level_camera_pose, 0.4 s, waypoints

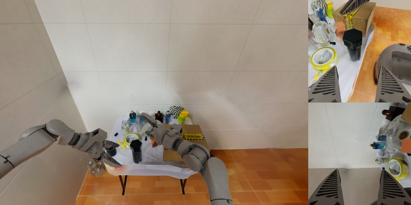R -51 492 531, -65 18 74, 14 98 -11, 119. L -196 624 417, 61 77 20, 31 0 -95, 119. Base. Camera 743, 0 55 84, 100 0 0
R487623383435518574514598489119 L451656354561577520531500405119 B500500500

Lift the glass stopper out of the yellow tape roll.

R487623383435518574515598489119 B520503500
